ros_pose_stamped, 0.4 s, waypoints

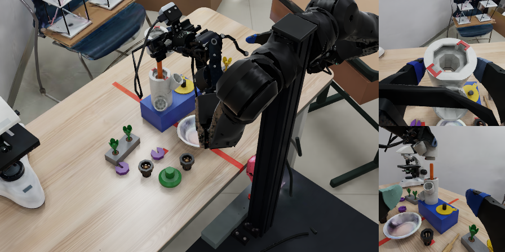R 230 -197 229, 69 69 24, 71 -71 1, 90. L 390 13 312, 92 -7 -39, -8 -100 1, 64. Camera -372 735 1126, 45 -50 -74, -74 -67 0
right_pose: {position: {x: 0.2300, y: -0.1970, z: 0.2288}, orientation: {x: -0.570, y: -0.238, z: -0.727, w: 0.299}}
right_gripper: {position: 0.0896}
left_pose: {position: {x: 0.3897, y: 0.0130, z: 0.3121}, orientation: {x: 0.832, y: -0.029, z: 0.553, w: 0.025}}
left_gripper: {position: 0.0639}

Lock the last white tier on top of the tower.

right_pose: {position: {x: 0.2299, y: -0.1969, z: 0.2287}, orientation: {x: -0.570, y: -0.238, z: -0.727, w: 0.299}}
right_gripper: {position: 0.0900}
left_pose: {position: {x: 0.3915, y: 0.0081, z: 0.3077}, orientation: {x: 0.831, y: -0.033, z: 0.555, w: 0.021}}
left_gripper: {position: 0.0231}
